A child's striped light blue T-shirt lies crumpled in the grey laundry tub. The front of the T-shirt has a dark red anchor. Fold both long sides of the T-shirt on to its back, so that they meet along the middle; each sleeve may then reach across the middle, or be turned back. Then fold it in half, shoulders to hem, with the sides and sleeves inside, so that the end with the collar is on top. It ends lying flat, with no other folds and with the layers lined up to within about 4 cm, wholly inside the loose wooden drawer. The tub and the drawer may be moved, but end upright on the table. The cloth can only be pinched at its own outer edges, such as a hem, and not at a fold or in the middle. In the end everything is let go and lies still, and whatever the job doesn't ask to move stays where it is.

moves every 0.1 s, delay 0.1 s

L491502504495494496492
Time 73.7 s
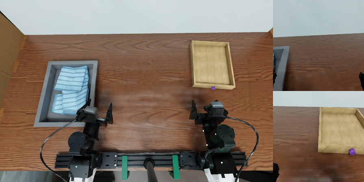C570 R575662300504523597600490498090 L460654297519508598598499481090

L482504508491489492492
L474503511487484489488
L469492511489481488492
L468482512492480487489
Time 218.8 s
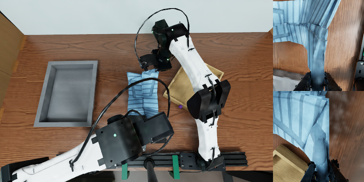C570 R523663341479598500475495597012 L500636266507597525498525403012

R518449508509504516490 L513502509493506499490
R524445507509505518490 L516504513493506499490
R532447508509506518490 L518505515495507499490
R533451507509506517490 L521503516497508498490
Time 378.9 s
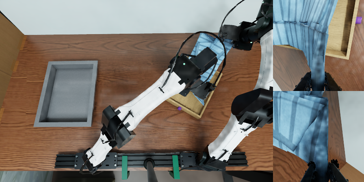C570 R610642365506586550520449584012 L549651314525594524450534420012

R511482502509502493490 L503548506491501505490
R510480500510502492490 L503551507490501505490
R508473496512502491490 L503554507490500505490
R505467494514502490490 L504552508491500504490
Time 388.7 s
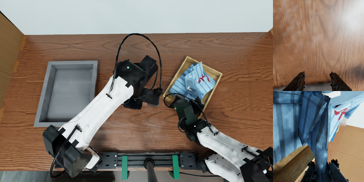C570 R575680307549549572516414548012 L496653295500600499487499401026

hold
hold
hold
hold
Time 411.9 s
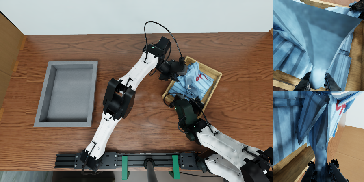C570 R575679308549549573517413547012 L551676331572564474468497405012

R502503498
R501503498
R501503498
R501502498
R498499501 L498499501
R494495504 L496498502
R492491507 L495497503
R492489509 L496496505
R492489510 L497496504
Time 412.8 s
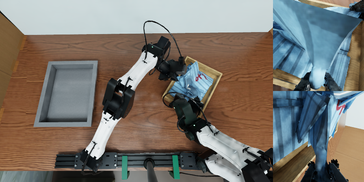C570 R574678308549549572516414548012 L550675331573564474469497405012

R494493508 L498500502
R494494508 L498502501
R494493508 L498503501
R492491509 L498502502
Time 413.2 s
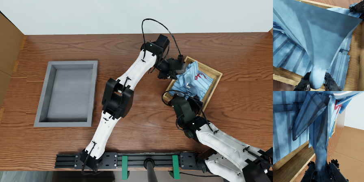C570 R573676309549549572516414548012 L549673332573563474469498405012

R492492509 L497504502
R494494507 L498506501
R495496506 L499508500
R496496505 L500508499
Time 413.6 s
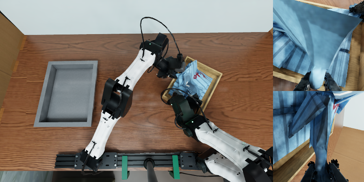C570 R572675310549549572516414548012 L548672333573563475469498405012

R496496505 L501508499
R496496505 L501508499
R496497505 L501509499
R497498504 L500510498
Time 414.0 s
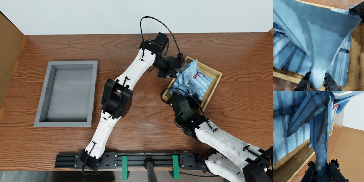C570 R572675310550549572516414548012 L549671333574563475469499405012

R497498503 L500509498
R498497503 L499507499
R498497502 L499507499
R498498502 L499507499
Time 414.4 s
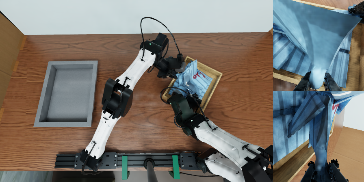C570 R571675310550549571515414549012 L549672333574562474468498405012

R498498502 L499506499
R498498502 L499505499
R498498502 L499505499
R499498502 L499505499
R499498501 L499505499
L499505499
L499505499
L499504499
R499498501 L500503500
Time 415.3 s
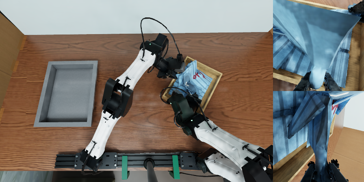C570 R571675311549550571516414549012 L549673333574562474468498405012

L500503500
L500503500
L500502500
hold
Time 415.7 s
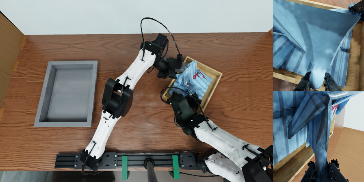C570 R571675311549550571516414549012 L548673333573563474468498405012

hold
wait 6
R499501501 L496500502500501500490
R497503502 L491501505500502500490
R498507501 L496504505
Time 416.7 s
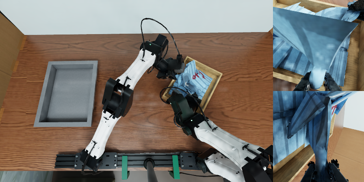C570 R571675311549550572516414549012 L548674332572563472468495405012

R499511500 L502504505504501497490
R502512498 L508504499503501496490
R504514495 L509506491500501496490
R506515492497501498490 L510500487498501494490
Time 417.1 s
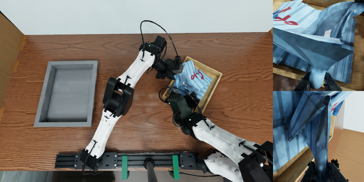C570 R569675312548549573517413547012 L547679334573563473468497405012

R508518489496501498490 L512493485498501493490
R508516489497501498490 L511482487500501494490
R508515489497501498490 L512475488501501493490
R509514490497501498490 L512472490502500492490
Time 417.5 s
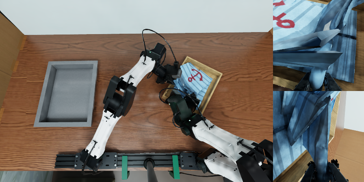C570 R570677312548549573518413547012 L549687331574560471467494406012

R509513490497501498490 L511474490501500492490
R508512490497501498490 L508475491500500494490
R509512490497501498490 L509476491500501495490
R509511490498501498490 L509477491501501494490
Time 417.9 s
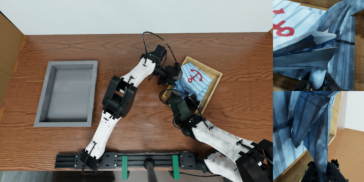C570 R570678311548549573517413547012 L551687329577557471468495405012

R509511490 L510477491502501493490
R509510490498501498490 L510478490501501494490
R509509492498501498490 L508476492501500495490
R508508493 L507474494502500495490
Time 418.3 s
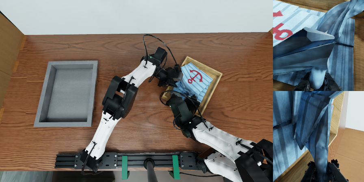C570 R571679310548549573517414547012 L552688328578554470468495406012

R507507493 L506473496502501496490
R507508493497500498490 L505473497502501496490
R507508493497500498490 L506473497503501496490
R506506494 L506473498503501496490
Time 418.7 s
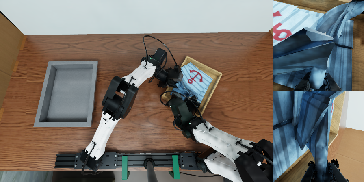C570 R571680309548549572517414548012 L552688327579553470468494405012

R504503497 L505476498503501497490
R503501498 L503484498502501498490
L501493499
hold
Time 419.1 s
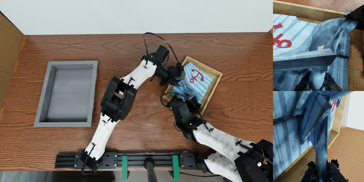C570 R572681308549550572516414548012 L554682327580552471467498406012

R501502499
hold
hold
hold
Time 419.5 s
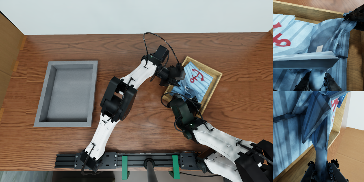C570 R572681308549550572516414549012 L554682326580552470467498406012

hold
hold
R500503498 L500504499499501496490
R500505496 L501507497498503493490
R500504497 L500508495498503494490
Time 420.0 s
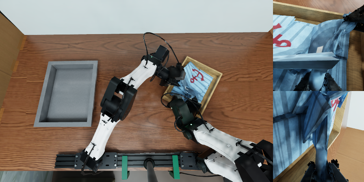C570 R572681308548550572516414549012 L554681326581551470466498406012

R502504495 L501513491496503494490
R503504494 L501515491496502494490
R503504494 L501515490495502494490
R504503494 L501514489494501495490
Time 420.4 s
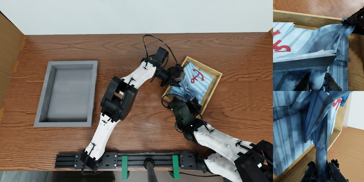C570 R573682307548550572516414549012 L555682325584545468464501407012

R504502494 L501513489494501495490
R505502494 L500513488493500495490
R504502496 L500510490494500497490
R502501498 L499507492494500499490
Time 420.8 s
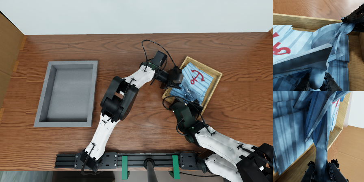C570 R575683305549550572516414549012 L556685324587538467464501407012

L499503494496500500490
L499504495
L499505496
L499504496
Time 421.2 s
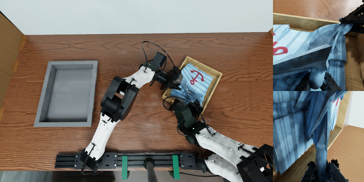C570 R575683304549550572516414549012 L556685323587536466464498407012

L499504497
L500502498
hold
hold
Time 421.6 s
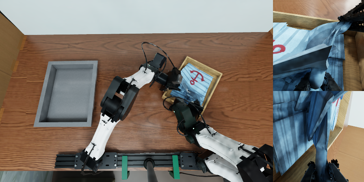C570 R575683304549550572516414549012 L556686322587536466464497407012

hold
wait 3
L500500500501500500520
L500500500501500500520
L500500500500500500514
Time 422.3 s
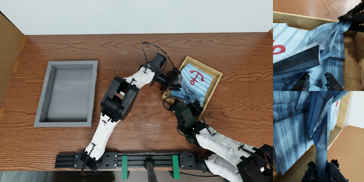C570 R575683304549550572516414549012 L556686322587536466464497407023

hold
hold
hold
L489497504501500501500
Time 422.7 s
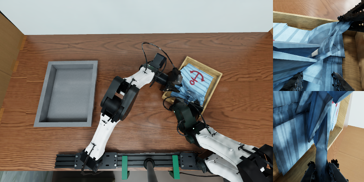C570 R575683304549550572516414549012 L556686322587536466464497407030

L478494508
L470490512503500501500
L464486521506499500500
L461480525508497500500
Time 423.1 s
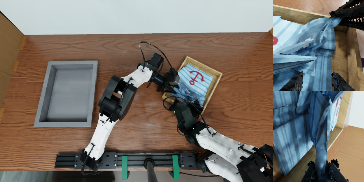C570 R575683304548550572516414549012 L549686320585539463464490407030

L464476524510496499500
L469477520510496500500
L479487513507497501500
L481496508503497503500
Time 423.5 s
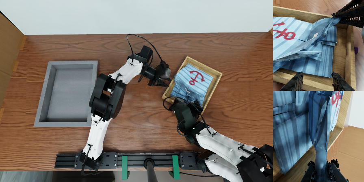C570 R575683304548550572516414549012 L539677327587540470468498405030

L480503505500497504500
L478504506500496505500
L479501508501496504500
L482500507501496504500
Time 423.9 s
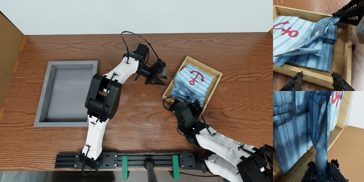C570 R575683304548550572516414549012 L535675328587541472470498405030

L484501505500497503500
L485503504500497504500
L485504504500497504500
L485503504499497504500
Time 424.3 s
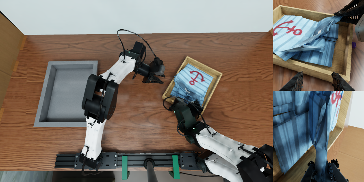C570 R575683304548550572516414549012 L532673329587543475473500404030

L486503504499497503500
L489505504500498502500
L491506503
L492507503
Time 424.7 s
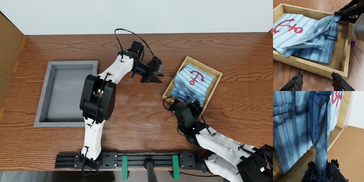C570 R575683304548550572516414549012 L530672330587544476474499403030

L492507503
L492507503499499502500
L494506502
L497505501
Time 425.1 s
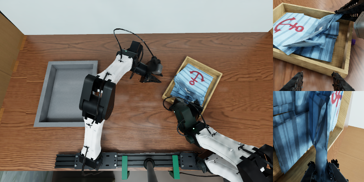C570 R575683304548550572516414549012 L529672330587544477474499403030

L499505501
L500504500
L500504500
L500503500
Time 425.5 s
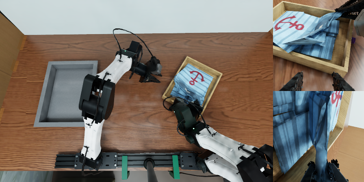C570 R575683304548550572516414549012 L528672330586545477475499403030

L500503500
L500503500
L500503501
L500503501
L500503501
L500503501
L500503501
hold
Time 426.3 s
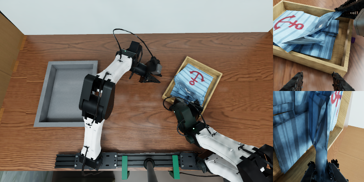C570 R575683304548550572516414549012 L528673330586545477475499403030

hold
hold
L501498501
hold
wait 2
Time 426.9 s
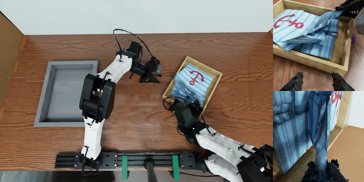C570 R575683304548550572516414549012 L528673330586545477475498403030

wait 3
L507507509499498497492
L514513518499497494492
L519519523496496492488
L521519522493496492491
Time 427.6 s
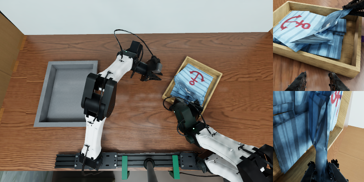C570 R575683304548550572516414549012 L530676335588542480476503403021

L523516519492496492490
L525512517492497491494
L525508508491498493500
L527505499491499495500
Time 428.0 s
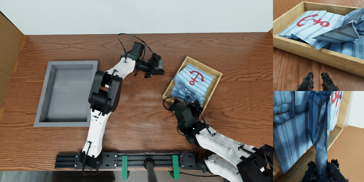C570 R575683304548550572516414549012 L536684345593534485482505402008

L527502493492500497500
L525501490493501499500
L521503489493501500500
L518503491495501500500
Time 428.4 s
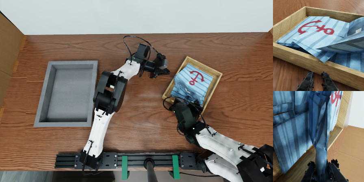C570 R575683304548550572516414549012 L543685345594530484483501402008

L517501492497500500500
L517500492
L516503491
L514506490497500502500
